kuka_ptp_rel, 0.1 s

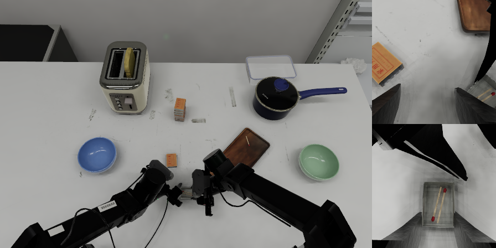R joints 42 98 59 -29 -27 -41, 225 -8 19, 0 57 -82, 100 -1 -1, 33. L joints -44 77 34 3 -2 2, 266 62 37, 54 -50 -67, -68 -73 0, 56. Camera -14 23 902, 50 0 -87, 0 -100 1

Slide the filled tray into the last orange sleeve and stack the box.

R: PTP_REL {A1 -1.13, A2 -3.21, A3 -2.37, A4 -1.29, A5 -0.31, A6 -1.10}
R: GRIP(31.3)
L: PTP_REL {A1 -1.97, A2 3.32, A3 4.27, A4 -4.42, A5 -7.00, A6 -7.92}
L: GRIP(57.2)
